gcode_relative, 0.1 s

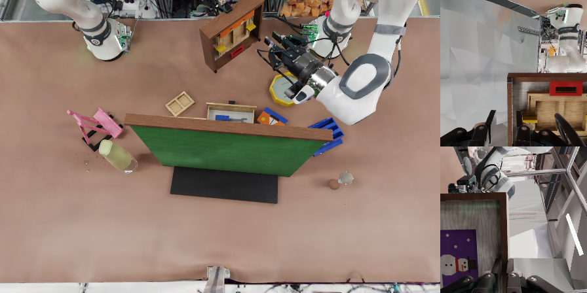R 283 39 497, 78 63 2, 1 -4 100, 9. L 297 176 405, -77 -63 -1, 63 -77 -3, 26. Camera 870 30 1042, -34 -1 -94, 0 100 -2

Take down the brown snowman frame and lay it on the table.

T1 G91 G1 X0.0 Y0.0 Z0.0 A0.0 B0.0 C0.0 S0.0
T2 G91 G1 X0.6 Y0.0 Z-0.4 A0.0 B0.0 C0.0 S25.9
